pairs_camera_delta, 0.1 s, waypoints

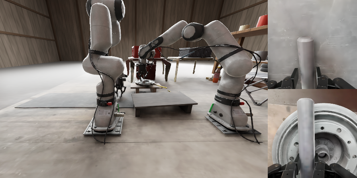R 92 -102 1134, 0 95 31, 100 -3 9, 30. L -142 65 1011, 1 99 15, 100 -1 0, 38. Camera 436, 0 -94 -33

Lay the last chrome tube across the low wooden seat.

R: position x=+0 y=+2 z=+1 rotation rx=+0.1 ry=+0.0 rz=+0.1 grip=-30 | L: position x=-3 y=-36 z=-16 rotation rx=-0.1 ry=-0.1 rz=+0.2 grip=+12
